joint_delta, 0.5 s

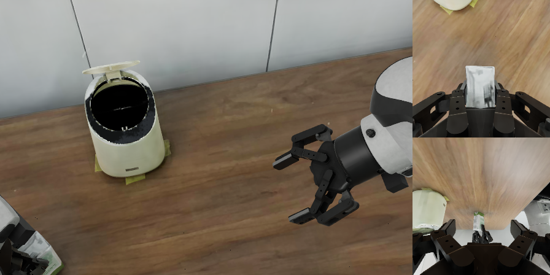R joints 12 -26 -29 -155 40 113 10, 350 -191 181, 1 77 -64, -100 1 0, 85. L joints -6 -24 7 -168 -35 152 41, 368 224 84, 21 -31 -93, -82 -57 0, 36. Camera 5 10 1006, 49 -11 -87, -21 -98 0

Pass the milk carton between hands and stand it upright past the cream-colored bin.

R500500500500500500500501 L497504502500497503502549
